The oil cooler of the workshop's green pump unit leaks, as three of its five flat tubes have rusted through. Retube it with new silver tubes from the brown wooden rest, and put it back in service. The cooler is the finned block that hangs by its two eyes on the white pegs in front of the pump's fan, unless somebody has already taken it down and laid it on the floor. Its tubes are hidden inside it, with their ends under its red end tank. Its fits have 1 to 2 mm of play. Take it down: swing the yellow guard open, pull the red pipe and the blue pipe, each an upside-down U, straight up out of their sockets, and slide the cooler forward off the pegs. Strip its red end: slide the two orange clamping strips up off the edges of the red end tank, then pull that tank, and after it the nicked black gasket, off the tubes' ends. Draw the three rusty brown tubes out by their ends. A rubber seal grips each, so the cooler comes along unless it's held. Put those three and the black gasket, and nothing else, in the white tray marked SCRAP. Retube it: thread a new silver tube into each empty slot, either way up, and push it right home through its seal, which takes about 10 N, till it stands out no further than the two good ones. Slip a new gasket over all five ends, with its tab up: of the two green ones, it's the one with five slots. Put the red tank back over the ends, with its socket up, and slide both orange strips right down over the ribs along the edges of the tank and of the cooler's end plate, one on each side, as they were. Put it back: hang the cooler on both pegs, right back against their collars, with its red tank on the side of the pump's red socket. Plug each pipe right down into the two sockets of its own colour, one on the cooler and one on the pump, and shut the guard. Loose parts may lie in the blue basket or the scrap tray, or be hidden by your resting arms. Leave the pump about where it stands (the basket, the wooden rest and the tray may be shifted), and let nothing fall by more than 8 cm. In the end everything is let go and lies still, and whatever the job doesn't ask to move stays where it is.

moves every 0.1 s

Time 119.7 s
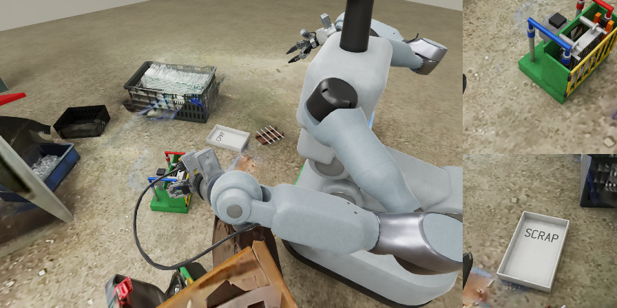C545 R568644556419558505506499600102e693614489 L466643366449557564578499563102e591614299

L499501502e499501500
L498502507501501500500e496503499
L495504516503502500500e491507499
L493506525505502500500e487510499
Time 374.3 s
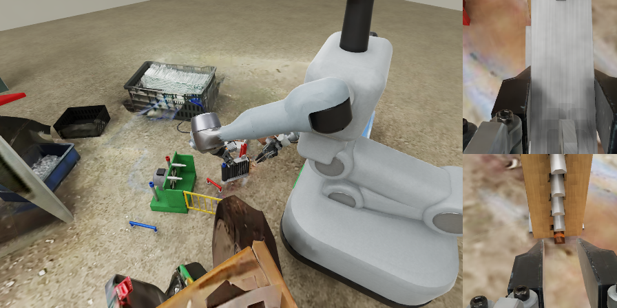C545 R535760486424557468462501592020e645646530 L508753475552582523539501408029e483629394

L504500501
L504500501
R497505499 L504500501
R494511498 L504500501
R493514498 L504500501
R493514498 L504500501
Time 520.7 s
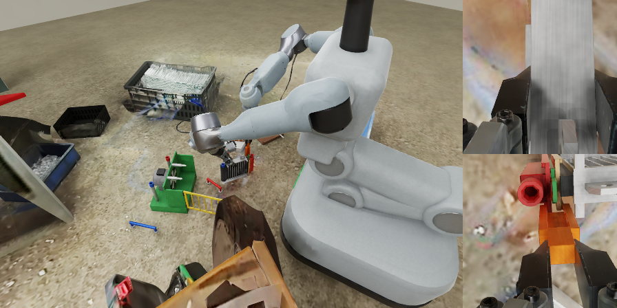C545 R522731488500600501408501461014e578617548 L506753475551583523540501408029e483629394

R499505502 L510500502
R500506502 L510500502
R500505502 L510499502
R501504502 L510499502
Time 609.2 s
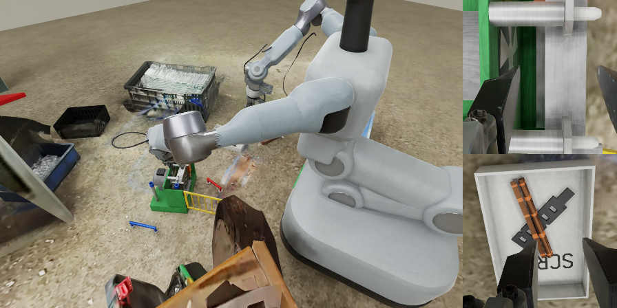C545 R522721534485599507462501407028e597588557 L438724442499594535600504492045e477599354

L507492490
L506498491
L507504493e500495500
L507506493e499496502
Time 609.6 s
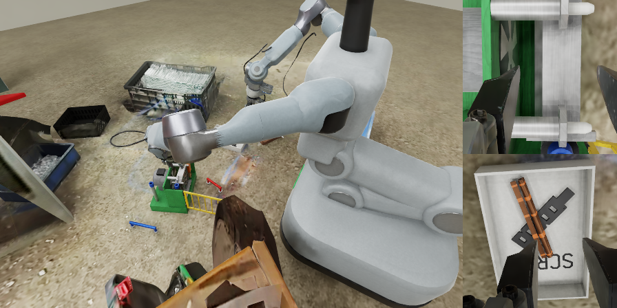C545 R522721534485599507462501407028e597588557 L438721441500594535600503493045e477597353

L506505495
L506505495
L506505495
L506505495
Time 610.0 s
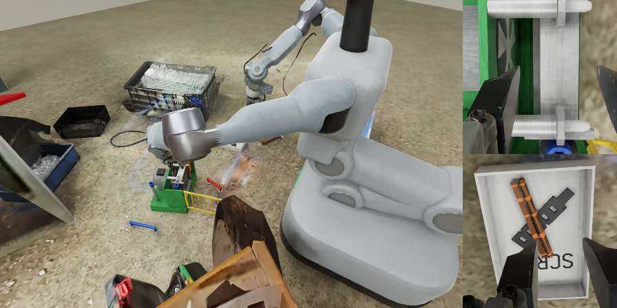C545 R522721534485599507462501407028e597588557 L439721441500594535600503492045e477596353

L504504497
L504504497
L504504496
L503504496
L503504496
L504504496
L504504496
L503504496
L503504497
L503504496
L509505498500497500488
L514506499500494501488
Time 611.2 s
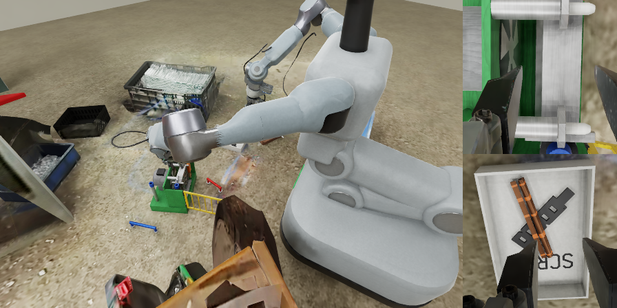C545 R522721534485599507462501407028e597588557 L439722441497594535600505496039e478596352

L521508499499494500491
L522508501500494500500
L521507500500494501500
L518507498499496500500e500496499
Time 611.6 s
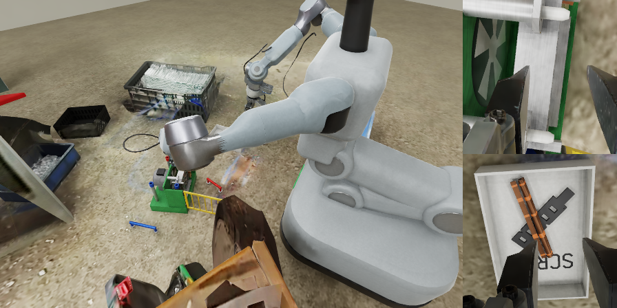C545 R522721534485599507462501407028e597588557 L445723442492593535600507505033e479598348

L518507500500497500500e499495502
L515507499499496502500
L518508499499495500500
L520508499500495500500
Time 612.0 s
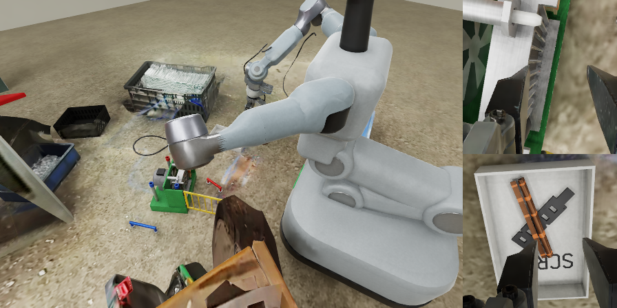C545 R522721534485599507462501407028e597588557 L449725443487593535599510512033e479598349

L518508499500495501500e500499501
L519509498499495500500e498497505
L517508499499496501500
L517508500500495501500
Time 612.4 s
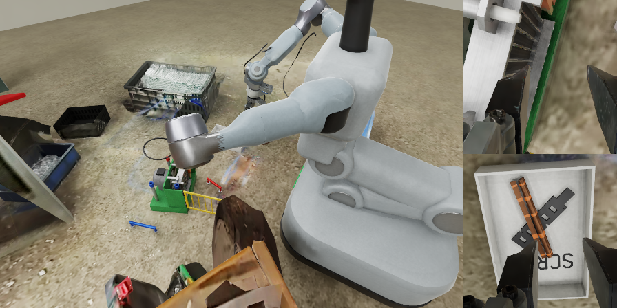C545 R522721534485599507462501407028e597588557 L452726444482592534597512519033e479598349

L519510500500496500500
L518510499499495500500e498501507
L518509500499494501500e497500510
L518508500499496501500
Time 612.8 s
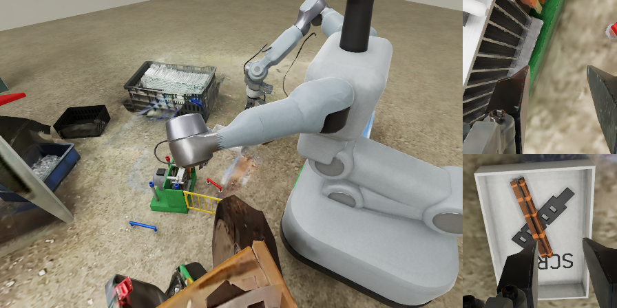C545 R522721534485599507462501407028e597588557 L458729445476591533595515529033e478599351

L518510499500496501500
L518512499500495501500
L520512501500495500500e498509509
L519511501500495501500e498508511
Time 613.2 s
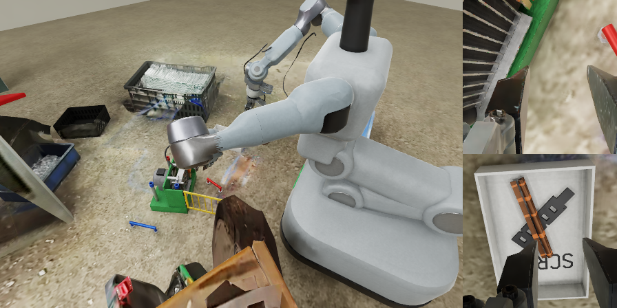C545 R522721534485599507462501407028e597588557 L462732446470590531591517537033e478603354

L519512499499495501500
L518511498499497500500
L516510500500496500500
L514510500500494501500
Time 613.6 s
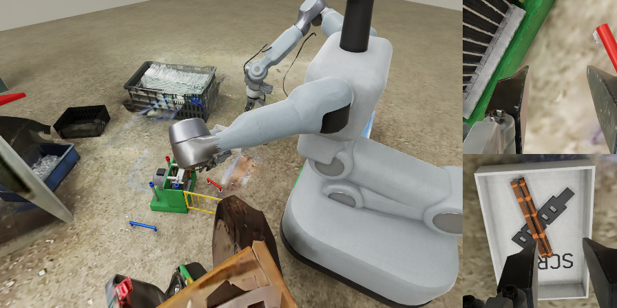C545 R522721534485599507462501407028e597588557 L465734447466589529588520543033e477606356

L519513500499495501500
L519513501499495501500
L519513501500495500500
L515510500500497500500
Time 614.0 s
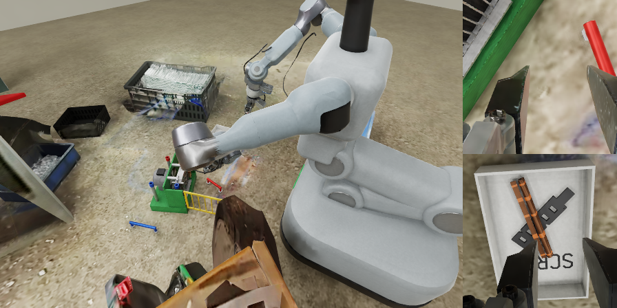C545 R522721534485599507462501407028e597588557 L470738448461588526583522551033e478613361

L513510499500496500500
L514511500500495501500
L516514499499494501500
L516515499499494501500
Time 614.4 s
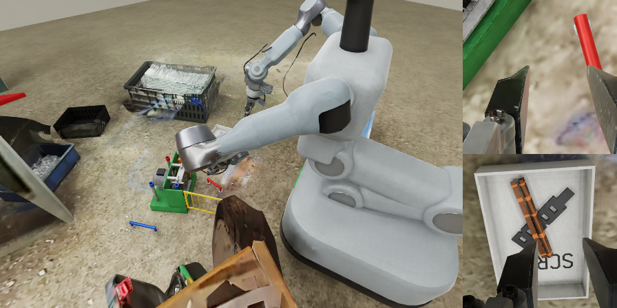C545 R522721534485599507462501407028e597588557 L474742449456587523578524557033e479619364

L515514500500494501500
L512511498500496501500
L511511498500496501500
L510512499500495501500
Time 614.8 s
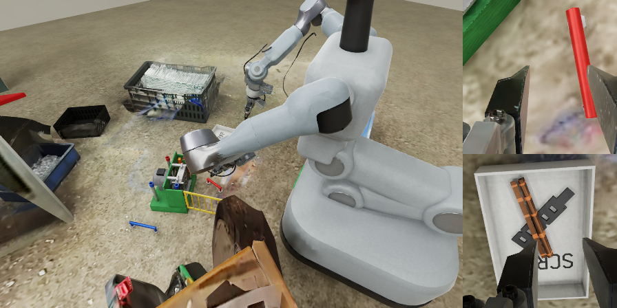C545 R522721534485599507462501407028e597588557 L478745449452585521573525564033e480625368

L513513500499495501500
L512513499499495501500
L512512499500496501500
L510511497499496501500
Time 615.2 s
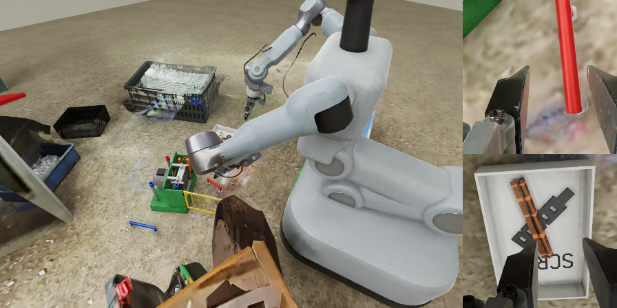C545 R522721534485599507462501407028e597588557 L481749450449584517567527569033e482630372

L508509498
L505509500500498500500
L502509499
L502510499499499500500
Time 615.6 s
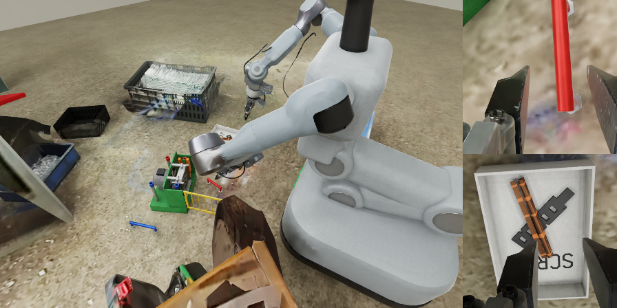C545 R522721534485599507462501407028e597588557 L482751450448584516565527571033e484633374

L501509499
L502508498499499500500
L502508498
L503508499500499500500
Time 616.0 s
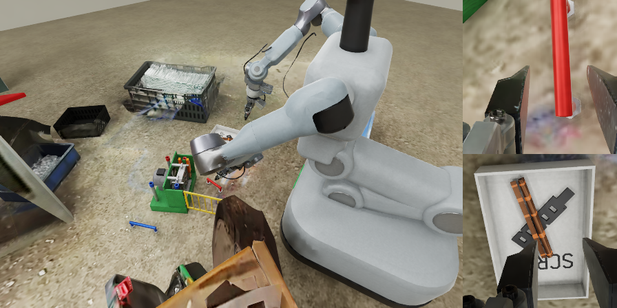C545 R522721534485599507462501407028e597588557 L481753451447583515564528572033e485635376

L503507499
L503507499499499500500
L502507499
L502507498
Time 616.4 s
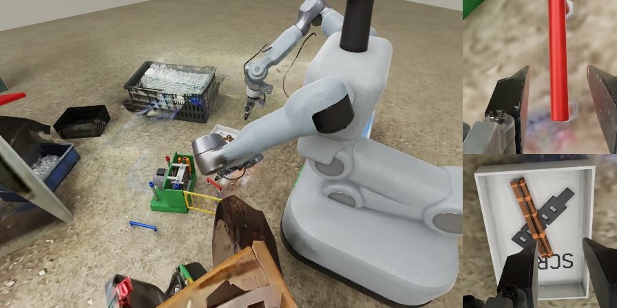C545 R522721534485599507462501407028e597588557 L481755451446583514562528573033e486637377

L503508498500499500500
L503508499
L503507499
L502507499499499500500
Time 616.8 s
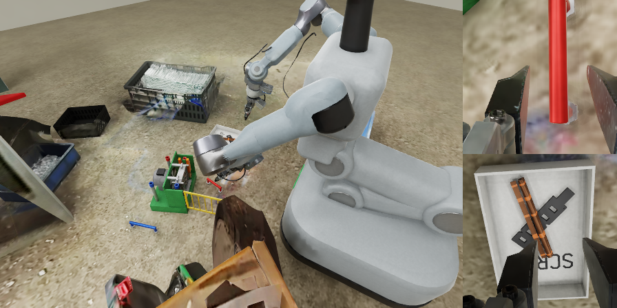C545 R522721534485599507462501407028e597588557 L481757452445583514561528574033e486638378

L503506499
L504504498
L502503497
L503503497
L503503497
L503503497
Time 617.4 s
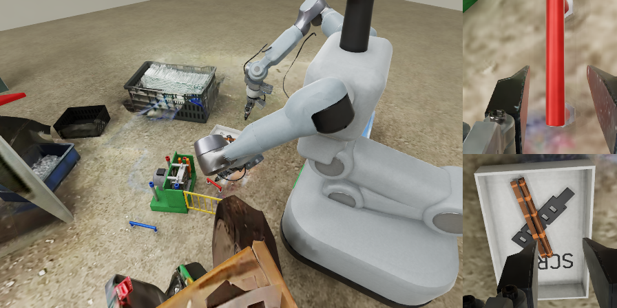C545 R522721534485599507462501407028e597588557 L481758452445582513561529574033e487639378

L503503497
L502502498
L501501499
L501501499
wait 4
L498504500
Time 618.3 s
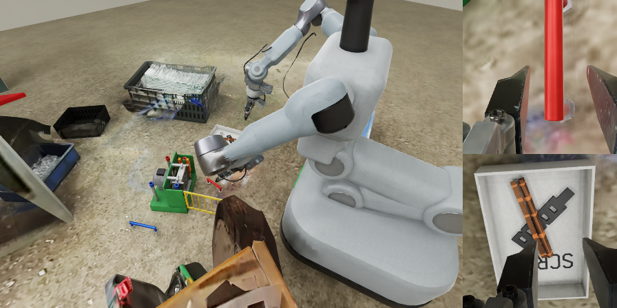C545 R522721534485599507462501407028e597588557 L481758451445583513561529574033e487639378

L495507501
L494508501
L494507502
L495506501
